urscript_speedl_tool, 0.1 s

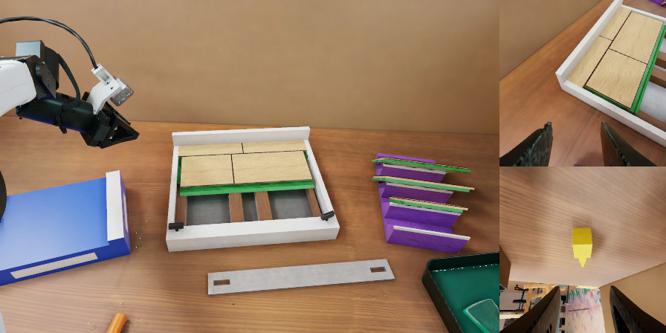R 621 515 234, 25 83 -50, 91 -3 41, 46. L -236 429 550, 61 65 45, 59 0 -80, 40. Camera 590, 2 69 72, 100 -3 0

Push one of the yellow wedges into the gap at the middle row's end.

speedl(in_tool([0.000, 0.000, 0.000, -0.03, -0.02, 0.02]), a=5) # right
rq_move(128) # right
speedl(in_tool([0.000, 0.000, 0.000, 0.00, 0.00, 0.00]), a=5) # left
rq_move(145) # left
